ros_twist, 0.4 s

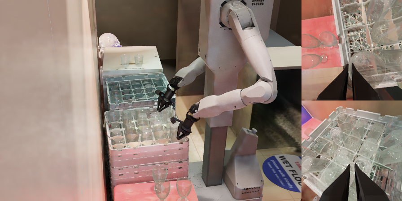R 400 -39 192, 61 38 -70, 46 -88 -8, 12. L 337 249 144, 48 -3 -88, -18 -98 -7, 8. Base. Camera 854 2130 1381, -16 -88 -45, -98 18 0

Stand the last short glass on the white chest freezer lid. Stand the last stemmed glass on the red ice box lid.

right_twist: {linear: {x: -0.007, y: 0.002, z: 0.032}, angular: {x: -0.03, y: 0.04, z: 0.01}}
right_gripper: {position: 0.000}
left_twist: {linear: {x: -0.001, y: -0.006, z: 0.046}, angular: {x: 0.00, y: 0.03, z: 0.00}}
left_gripper: {position: 0.000}
cmd_vel: {linear: {x: 0.000, y: 0.000}, angular: {z: 0.000}}
